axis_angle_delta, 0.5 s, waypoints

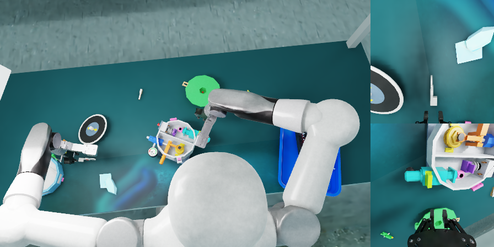R 451 -46 160, 20 20 -96, 37 89 26, 18. L 357 525 59, 0 -3 -100, -99 17 -1, 22. Camera 8 51 1260, 36 -2 -93, -9 -100 -1

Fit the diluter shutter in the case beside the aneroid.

right position: 0.0 0.0 0.0; rotation: 0.44 0.80 -0.41 0.1; gripper: 1.8
left position: -0.2 -0.1 -1.5; rotation: -0.08 0.92 -0.38 0.3; gripper: 2.3
